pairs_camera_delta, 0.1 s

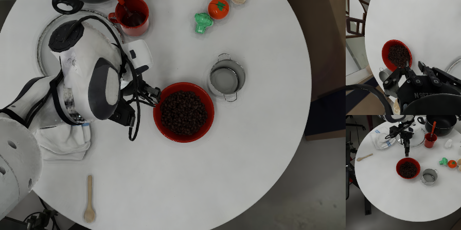R -59 -47 904, 37 27 89, -84 -30 44, 34. Camera 979, 1 -12 -99

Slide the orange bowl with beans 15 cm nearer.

position x=+6 y=+1 z=+10 rotation rx=+0.4 ry=-0.1 rz=+0.1 grip=-1
